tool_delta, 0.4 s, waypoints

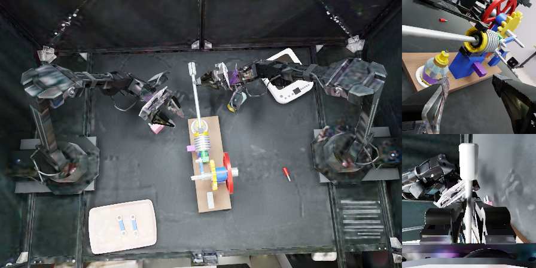R -12 934 400, -96 26 -13, 26 97 4, 6. L -82 949 281, 80 14 -59, -43 -55 -72, 54. Camera 1053, 0 97 23, 100 0 0

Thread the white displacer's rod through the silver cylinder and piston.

R486501501500500501494 L500500500500500500502
